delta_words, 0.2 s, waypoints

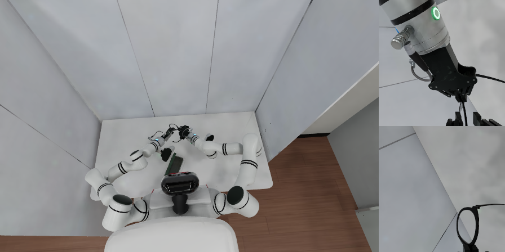R -69 1122 592, -51 55 67, -37 56 -74, 5. L -113 1085 560, 42 54 73, -43 83 -36, 23. Camera 1363, -1 88 48, 100 1 0

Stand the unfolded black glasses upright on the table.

R right 0 tipaway 0 close 5 L right 2 down 5 away 7 tipaway 0 open 1
